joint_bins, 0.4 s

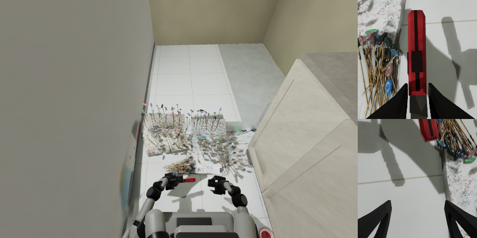R joints 36 31 9 -144 -36 10 -77, 352 -133 160, 30 54 -78, 95 -13 27, 64. L joints 24 42 -4 -137 -28 16 -65, 380 99 154, 27 -58 -77, -96 -9 -26, 25. Camera -42 72 1329, 64 1 -77, -1 -100 -2

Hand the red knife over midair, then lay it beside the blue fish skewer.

128 128 130 127 129 128 127 184 148 113 159 135 146 136 147 0
